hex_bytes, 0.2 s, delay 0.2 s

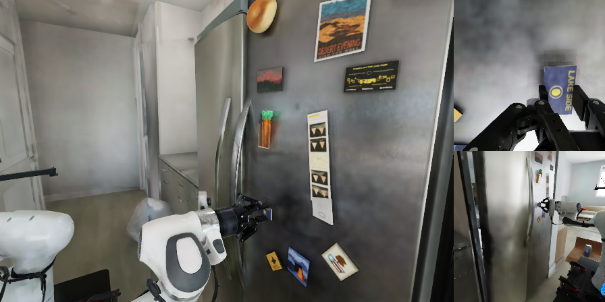R 111 281 608, 86 3 51, 3 -100 1, 32. Camera 1416, 0 16 99, 100 -1 0

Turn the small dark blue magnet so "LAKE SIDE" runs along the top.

7FF7FB7FF7F88037F6FF6
